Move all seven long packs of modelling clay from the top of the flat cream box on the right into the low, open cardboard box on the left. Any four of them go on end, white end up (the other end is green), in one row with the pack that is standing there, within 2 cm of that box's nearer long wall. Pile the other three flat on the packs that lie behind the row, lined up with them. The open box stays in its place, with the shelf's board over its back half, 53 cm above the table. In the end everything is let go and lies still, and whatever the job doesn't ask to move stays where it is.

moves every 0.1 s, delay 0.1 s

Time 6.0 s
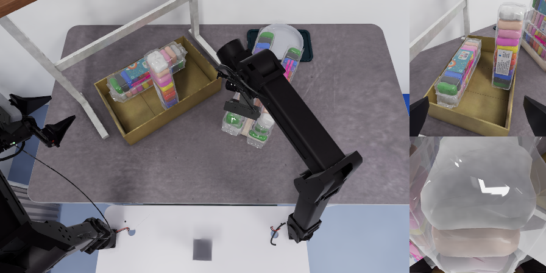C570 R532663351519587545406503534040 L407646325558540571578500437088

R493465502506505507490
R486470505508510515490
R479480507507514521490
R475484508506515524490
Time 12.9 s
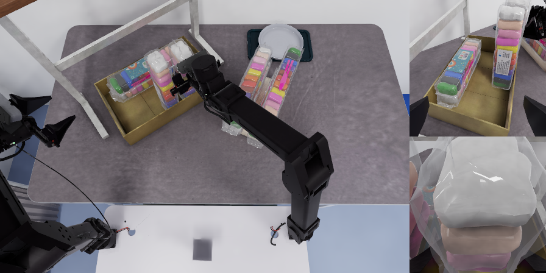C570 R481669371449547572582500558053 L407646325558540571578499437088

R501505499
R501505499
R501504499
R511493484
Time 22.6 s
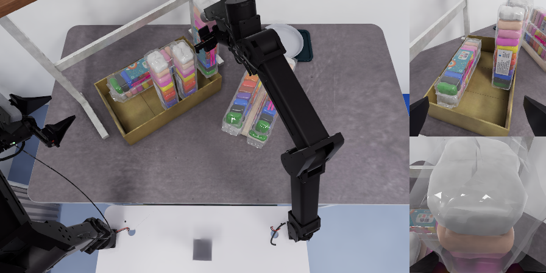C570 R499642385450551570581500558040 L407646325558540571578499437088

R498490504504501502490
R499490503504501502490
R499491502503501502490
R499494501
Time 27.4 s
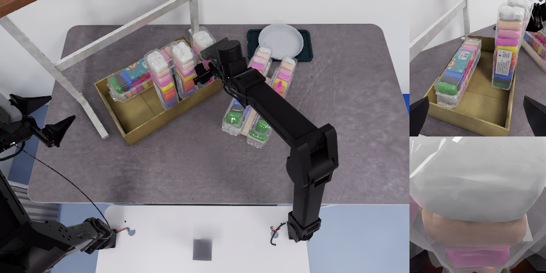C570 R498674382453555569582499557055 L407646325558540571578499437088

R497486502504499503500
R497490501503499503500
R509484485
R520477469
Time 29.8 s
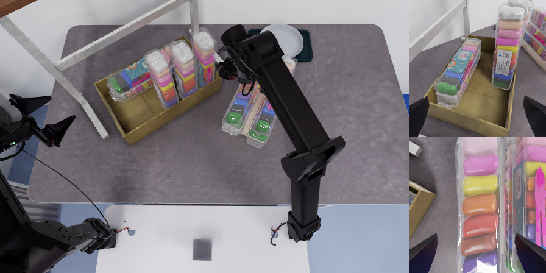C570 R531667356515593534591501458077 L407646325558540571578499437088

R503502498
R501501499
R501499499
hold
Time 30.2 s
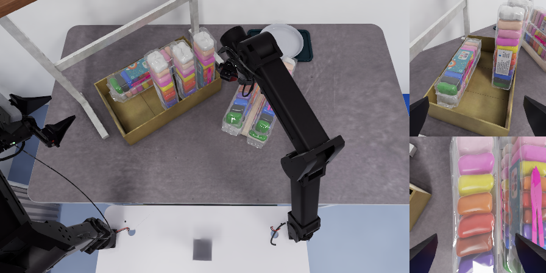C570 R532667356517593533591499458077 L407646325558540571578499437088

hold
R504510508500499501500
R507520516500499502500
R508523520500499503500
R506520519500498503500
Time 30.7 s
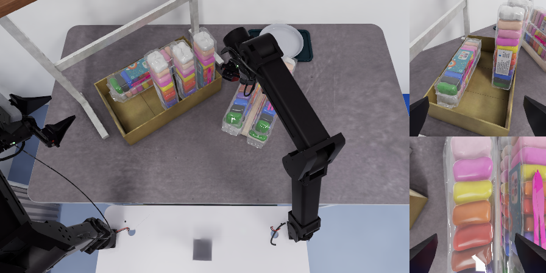C570 R534672358517593533590499457077 L407646325558540571578499437088

R503516515500498502500
R502514512
R500508507500498502460
R499504504500499502460
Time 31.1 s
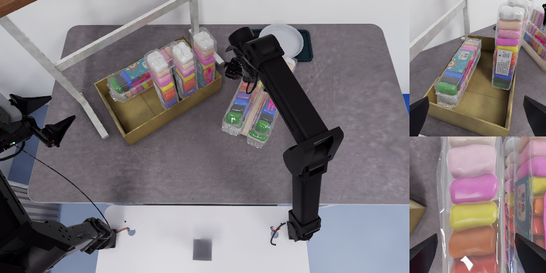C570 R536677363515593533591500458071 L407646325558540571578499437088

R498502502500499501460
R499502501500499500460
R499502501500499501460
R499501501500499501461
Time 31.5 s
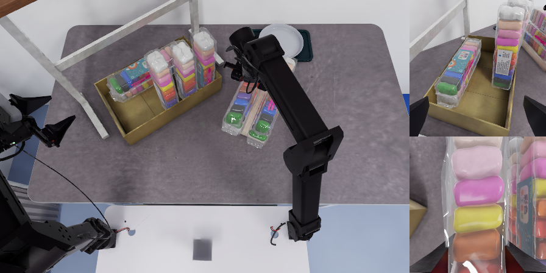C570 R536678364514593533591501458040 L407646325558540571578499437088

R499501501500499501461
R499501500500499500461
hold
hold
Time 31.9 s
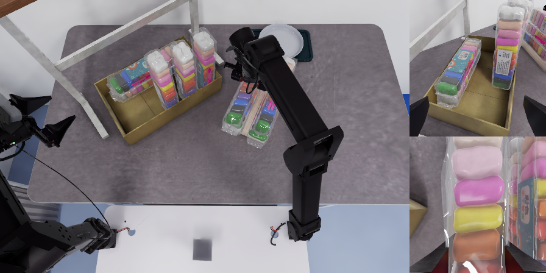C570 R536678364514593533591501458040 L407646325558540571578499437088

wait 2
R498486499501499500490
R496472497503499500490
R488456490510497500490
R482449484515495500490
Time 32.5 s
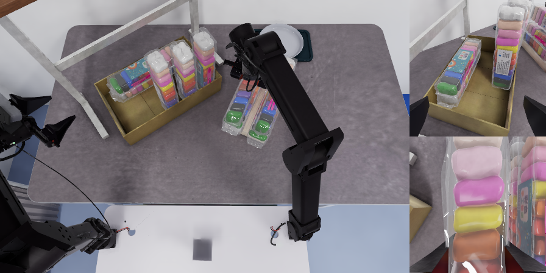C570 R535673363513593535592502460040 L407646325558540571578499437088

R474444479522493500490
R468444479526492501490
R463449481528491502490
R459453483529490503490
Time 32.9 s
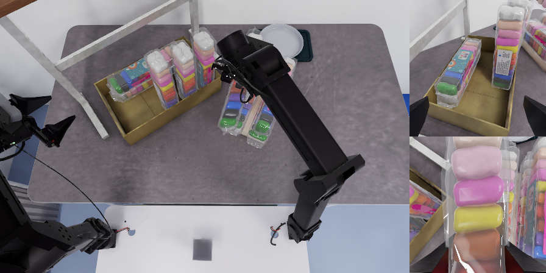C570 R523655353505582557596512474040 L407646325558540571578499437088

R454459486528490504490
R450461487528489504490
R445466488528489505490
R442468488529488506490
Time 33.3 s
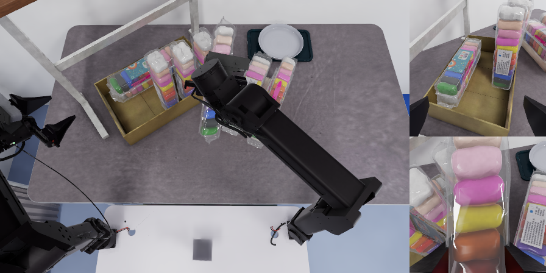C570 R504644345490561579598520497040 L407646325558540571578499437088

R439470489529488507490
R438470489528488507490
R438474492528489508490
R438479494528489508490
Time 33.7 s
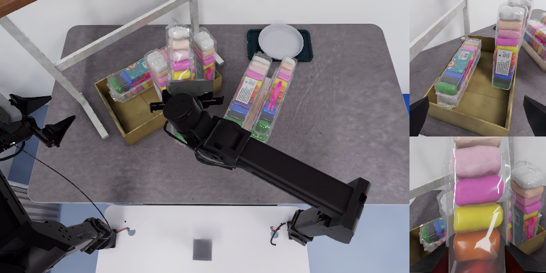C570 R480639338471533590595522523040 L407646325558540571578499437088

R443487501529490507490
R447489506529490507490
R457495516529491507490
R464501520529491507490
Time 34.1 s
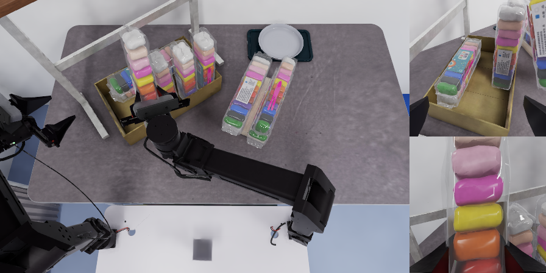C570 R458641339457503590589515542040 L407646325558540571578499437088

R475504523528492507490
R482503522526493507490
R488498517524494507490
R492498513522494507490
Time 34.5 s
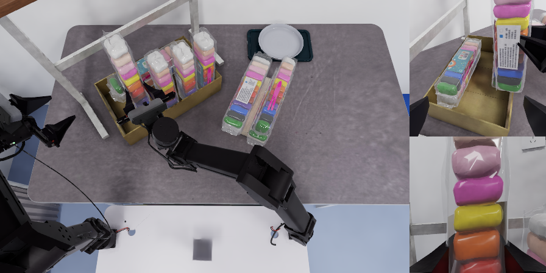C570 R448651348449476582585503553040 L407646325558540571578499437088

R496492505514496506490
R499488499508497504490
R500483496504498504490
R500484496503498504490
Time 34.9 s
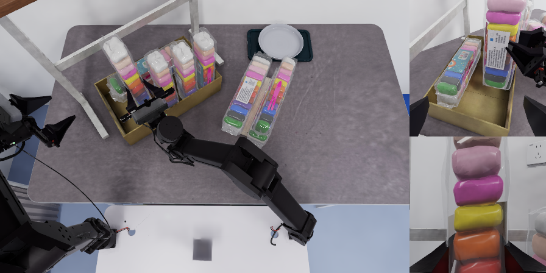C570 R446653351447465577583498556040 L407646325558540571578499437088

R500486497503499504490
R500487497503499504490
R501489498502499503490
R500495499
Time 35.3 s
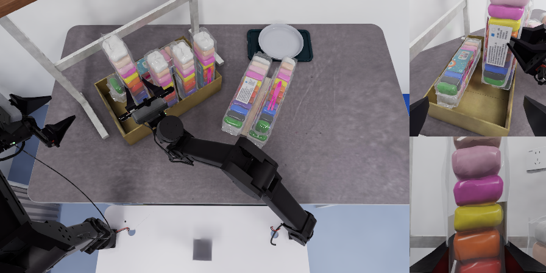C570 R446651351448462576583499556040 L407646325558540571578499437088

R500497499
hold
hold
hold
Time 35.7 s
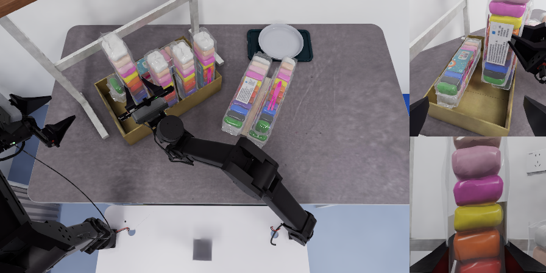C570 R446649351448461576583499556040 L407646325558540571578499437088

hold
R506516500
R512532500499499501490
R511544501
R509550503498500502490
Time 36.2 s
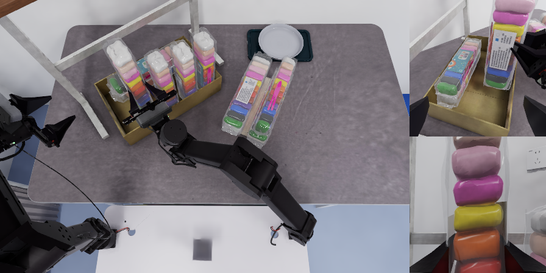C570 R448656350447460575582500558040 L407646325558540571578499437088

R507545502
R506538499
R506530499
R506527500
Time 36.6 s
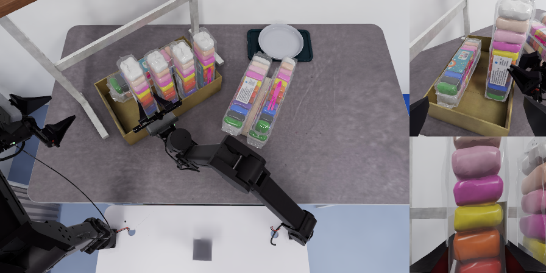C570 R450672350447461575582501558041 L407646325558540571578499437088

R505522500
R504518501
R502511501
R502507501
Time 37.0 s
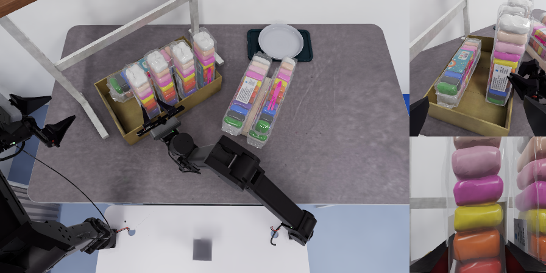C570 R451678350447461575582502558041 L407646325558540571578499437088

R502504501
R501505501
R501505501
R501505501
R501504501
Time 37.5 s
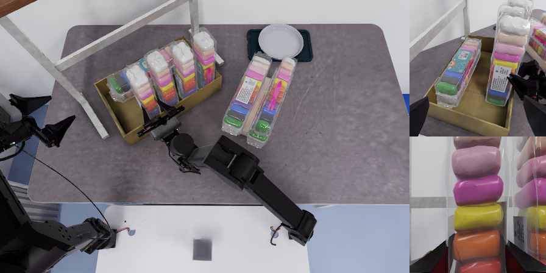C570 R451678350448460575582502558041 L407646325558540571578499437088

R501504501
R501503501
R501503501
R500503501
R500502501
R501502501
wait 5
R500501500499500500515
R500501500499500500515
R500501500499500499513
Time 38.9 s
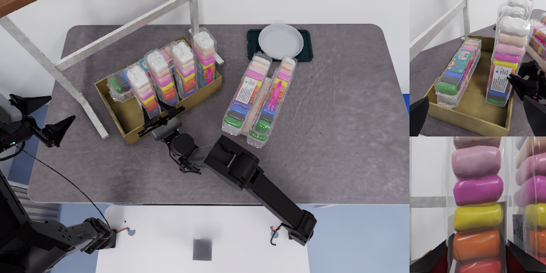C570 R452679350447460575581502558048 L407646325558540571578499437088

R499500500
hold
hold
hold
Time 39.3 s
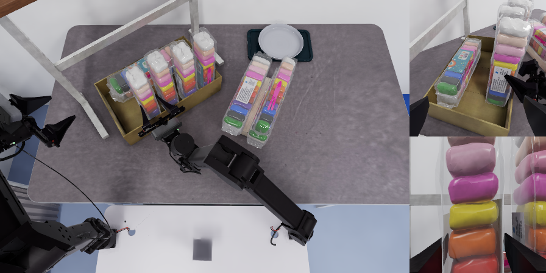C570 R452679350447461576582502558055 L407646325558540571578499437088

R509498484493500496500
R519498468485500491500
R526492463480501489500
R526493463477500487500
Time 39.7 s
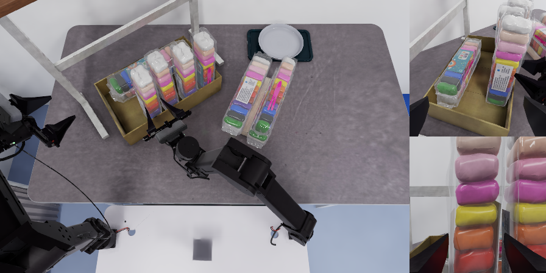C570 R458678344446475580583502556055 L407646325558540571578499437088

R533498476473503487500
R541502488472506488500
R549508501471510490500
R552510508471511491500
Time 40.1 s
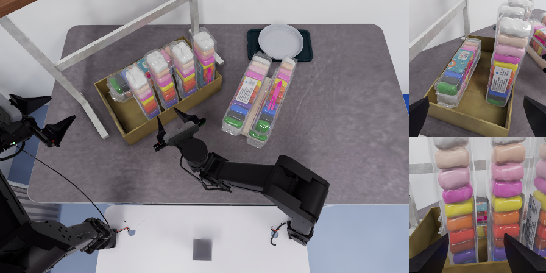C570 R471673335447509585585507552055 L407646325558540571578499437088

R555509513471513493505
R555506515472513494505
R555505516472514496508
R556505515472515497505
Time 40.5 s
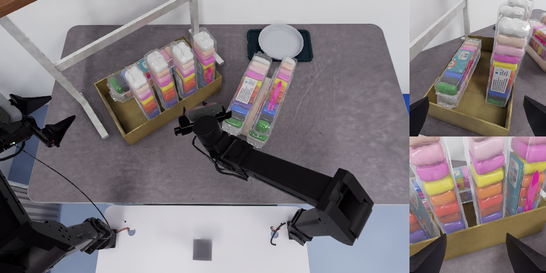C570 R492674342465543583594513532061 L407646325558540571578499437088

R556504514473515497508
R557502513473515498505
R556502512474516498508
R557504510474516498505
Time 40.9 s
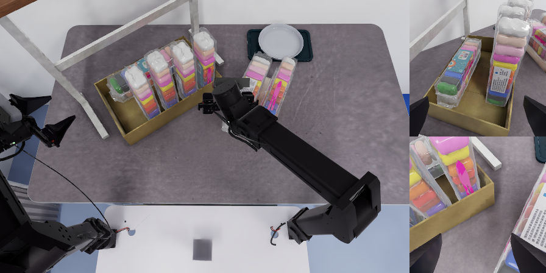C570 R514674349484570570599515507070 L407646325558540571578499437088

R557505509474516499506
R558506508474517499500
R559508506474517499500
R559510504474517500500
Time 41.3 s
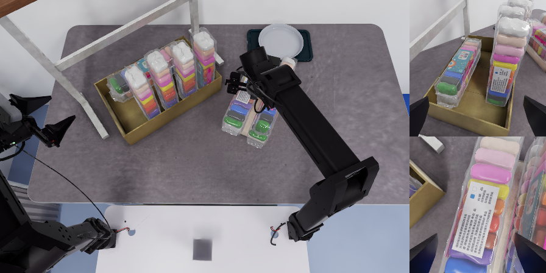C570 R536675356500589546597510480077 L407646325558540571578499437088

R557512501475516500500
R554514499476515501500
R531509497485509501500
R510504496494503500500
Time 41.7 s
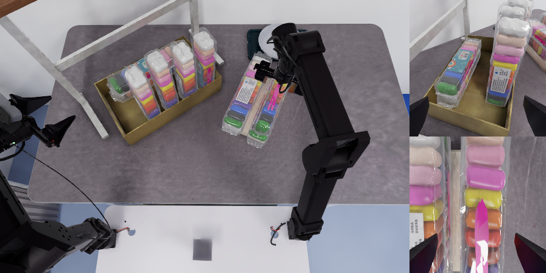C570 R558679359508598517590500457077 L407646325558540571578499437088

R497499498
R497499500
R498499501
R500499502
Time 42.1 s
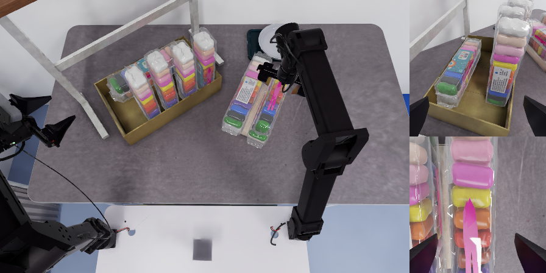C570 R559679357508599514590499457077 L407646325558540571578499437088

R500499502
hold
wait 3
R501510506499500501500
R502520512
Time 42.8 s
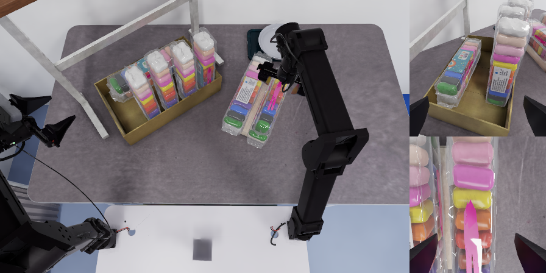C570 R559679358508599514590499457077 L407646325558540571578499437088

R503525513499499502500
R503524511
R503518509
R502515507
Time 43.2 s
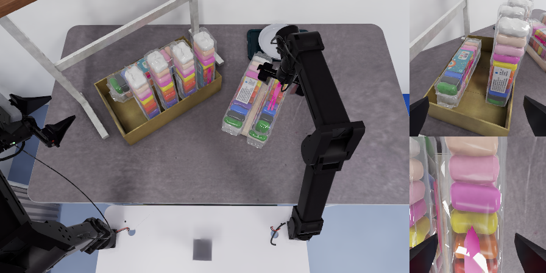C570 R560687362506599514590500456077 L407646325558540571578499437088

R501509504499498500460
R500505501498498500460
R499503500499499500460
R499502498499499500460
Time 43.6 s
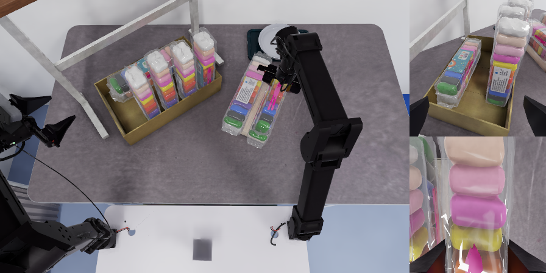C570 R561689364506599514590501457043 L407646325558540571578499437088

R499502498499499500460
R499502498499499500461
R500502498499499500461
R499502498499499500461
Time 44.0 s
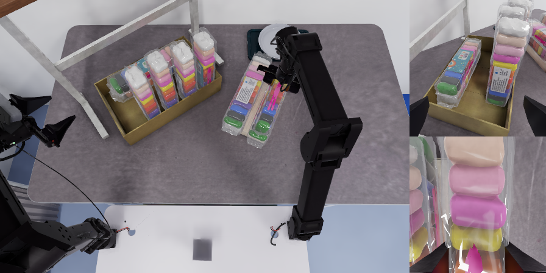C570 R561689364506599514590500457039 L407646325558540571578499437088

R499502498
R499501499
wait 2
R500485500
R501470501501500499490
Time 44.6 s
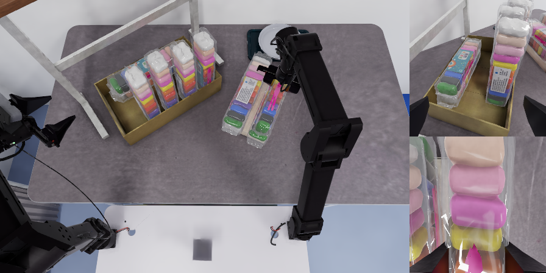C570 R561689364506599514591500458039 L407646325558540571578499437088

R494451499507500498490
R489441497512499497490
R474440491515496497490
R459443487517494498490
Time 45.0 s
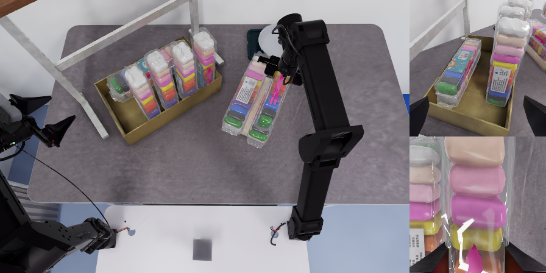C570 R558673363508598521592501461039 L407646325558540571578499437088

R449450485519493500490
R447456485519493501490
R446460486521492502490
R446462486522492502490
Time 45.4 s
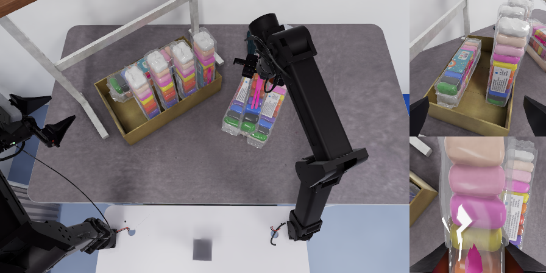C570 R536657355503592540597508476039 L407646325558540571578499437088

R442464485523491503490
R441465485523491505490
R440467485523491506490
R439468485524492507490
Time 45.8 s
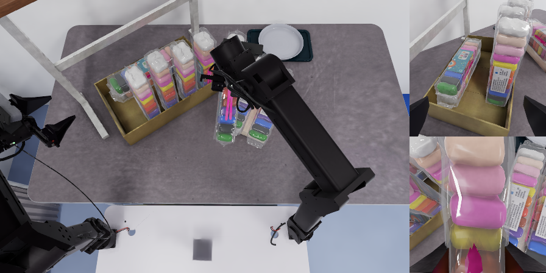C570 R513648345492580559599514495039 L407646325558540571578499437088

R438470484524492507490
R438471484524491508490
R438471483524491509490
R438471483525491509490
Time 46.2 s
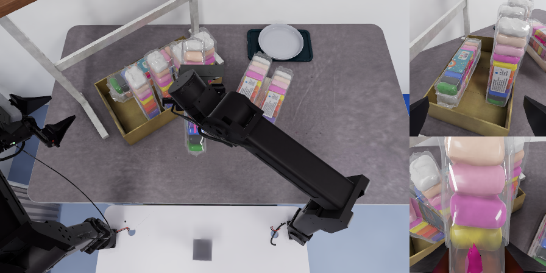C570 R489643335477564573597518516039 L407646325558540571578499437088

R436472484525491510490
R435474485525491510490
R433478488526492510490
R433480491527492511490
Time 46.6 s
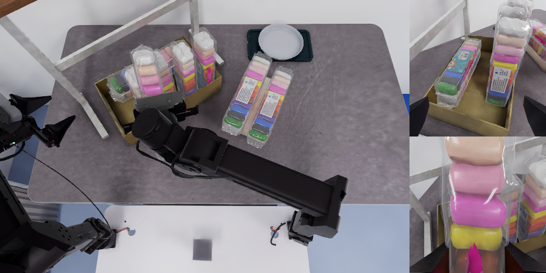C570 R463640326460541582591517537039 L407646325558540571578499437088

R439487506529493511490
R445493520530493510490
R459497531529495509490
R469499534528495509490
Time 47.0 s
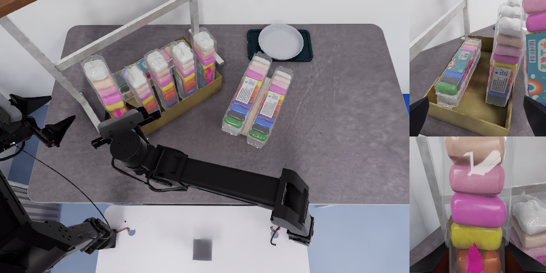C570 R439645327447512584585508552040 L407646325558540571578499437088

R480497532525497510490
R486495527523497509490
R494485514515497509490
R500478504509498508490
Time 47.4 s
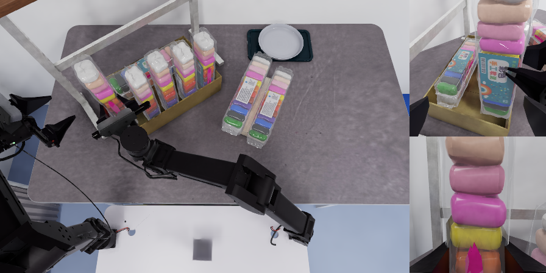C570 R431653339444489582583496556040 L407646325558540571578499437088

R502474499505499508490
R502478499503499507490
R502481499503499506490
R502482499503499506490
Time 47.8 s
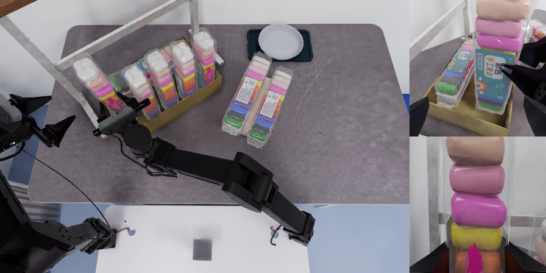C570 R431652340443485581582496557040 L407646325558540571578499437088

R502484499502499505490
R501489499501500504490
R501494499
hold
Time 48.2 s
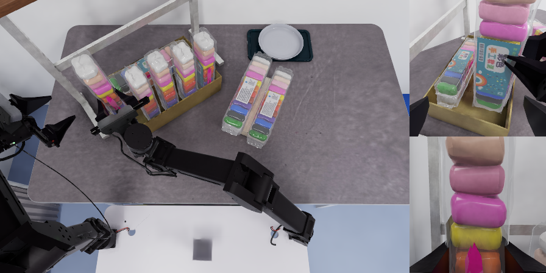C570 R431648339444481580582498557040 L407646325558540571578499437088

hold
hold
R509516502
R518531503
R515542502
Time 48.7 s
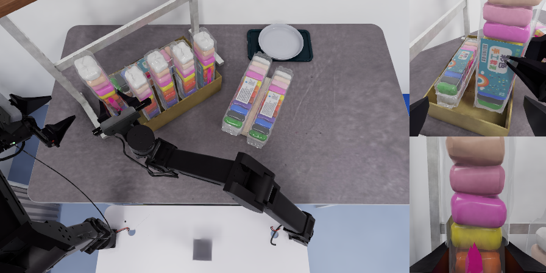C570 R433651339444481580582499557040 L407646325558540571578499437088

R509543502
R503539499
R501539497499499501490
R500531497
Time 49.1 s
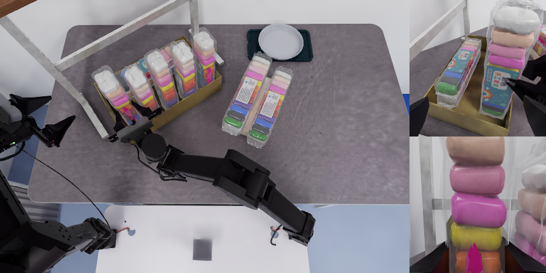C570 R437666340445481581583499556040 L407646325558540571578499437088

R500526497
R500521498
R501519499
R501512500
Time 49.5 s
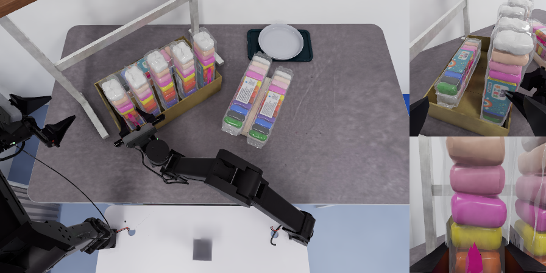C570 R437675339445481581582500557040 L407646325558540571578499437088

R500507500
R499507500
R499507499
R499507499
R499506500
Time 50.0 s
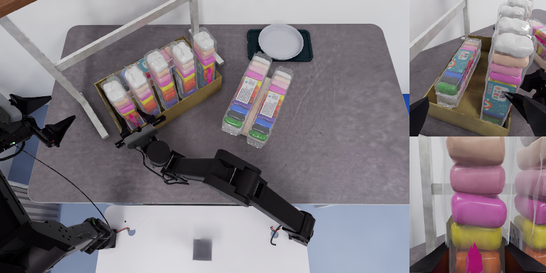C570 R437675339445480581582501557040 L407646325558540571578499437088

R499506500
R499505500
R499504500
R500504500
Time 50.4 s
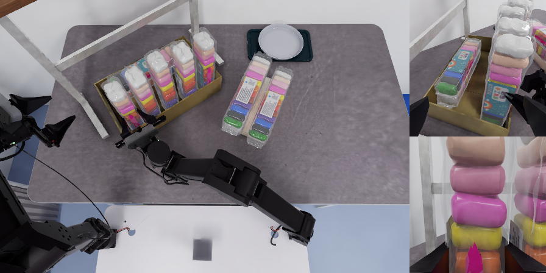C570 R437676339445480581582501557040 L407646325558540571578499437088

R499504500
R499503500
R499503500
R500503500
R500503500
R500503500
R499503500
R499503500
R500503500
R500503500
R500502500
R500502500
R500502500500500499515
R500501500500500499515
R500501500500500499513
R501495500
R501492500
